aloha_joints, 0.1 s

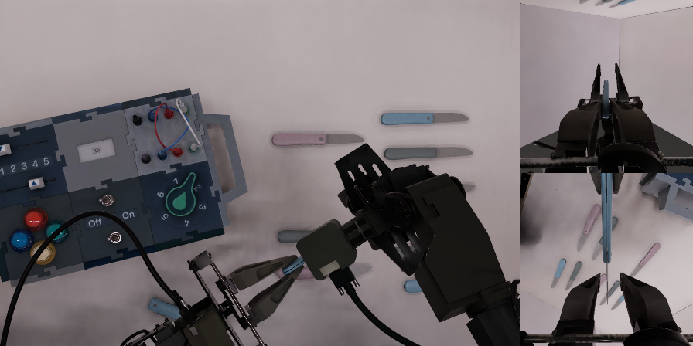R joints 15 -1 28 -2 66 -102, 300 -214 177, -4 -2 -100, 87 49 -5, 30. L joints -60 23 52 1 -76 0, 238 -114 197, 50 -87 0, 87 50 0, 8. Camera 301 -4 844, 8 -11 -99, -4 -99 11
[-1.041, 0.406, 0.904, 0.011, -1.324, 0.008, 0.12, 0.268, -0.020, 0.494, -0.040, 1.145, -1.783, 0.43]

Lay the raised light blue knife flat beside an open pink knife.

[-1.041, 0.406, 0.904, 0.010, -1.323, 0.008, 0.00, 0.274, -0.026, 0.501, -0.039, 1.145, -1.782, 0.43]
